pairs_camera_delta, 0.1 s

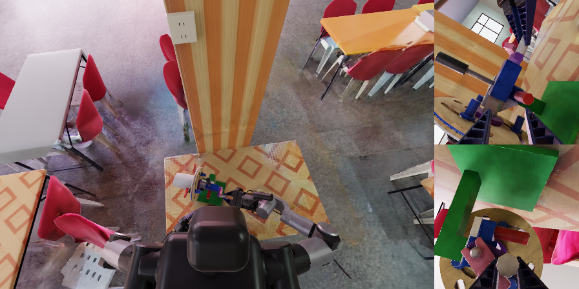R 44 306 1151, -67 3 74, -21 95 -23, 19. L -109 387 1104, 70 -66 28, 42 69 59, 35. Camera 1314, -2 -48 -88

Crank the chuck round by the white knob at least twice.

R: position x=-1 y=-11 z=-11 rotation rx=+0.2 ry=-0.2 rz=-0.1 grip=-10 | L: position x=+0 y=+0 z=+0 grip=+1
